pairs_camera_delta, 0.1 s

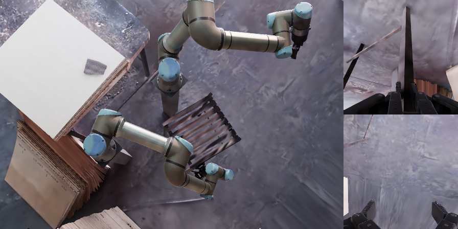R 672 -336 1658, 26 43 86, 51 -82 25, 88. L 155 396 2212, -69 2 73, -17 97 -19, 18. Camera 1797, 0 -20 -98

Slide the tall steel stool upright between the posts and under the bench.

R: position x=+0 y=+0 z=+0 rotation rx=+0.0 ry=+0.0 rz=+0.1 | L: position x=-7 y=+7 z=-3 rotation rx=-0.1 ry=+0.0 rz=+1.0 grip=-1
